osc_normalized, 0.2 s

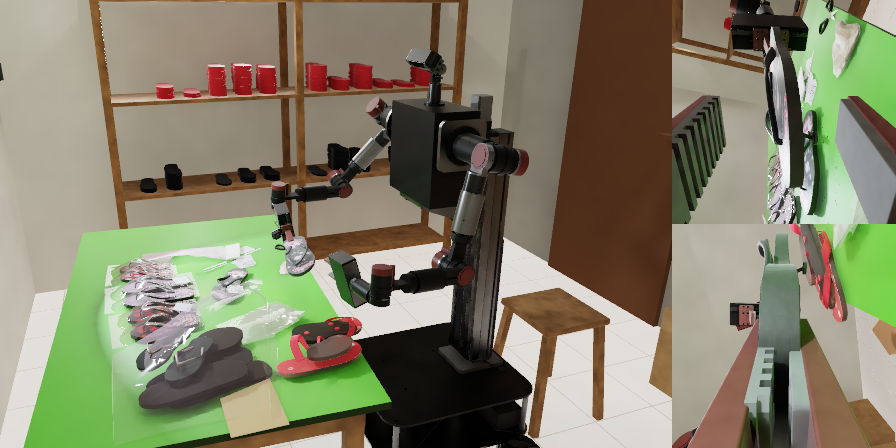R 460 -89 142, 12 99 -10, -20 -8 -98, 4. L 418 182 155, 9 -99 -9, -26 6 -96, 42. Camera 953 1674 868, -33 -88 -34, -94 35 0

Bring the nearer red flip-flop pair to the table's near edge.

[0.060, -0.036, -0.033, -0.046, -0.023, -0.049, 1.00, -0.047, 0.053, -0.036, 0.088, 0.012, 0.121, -0.30]
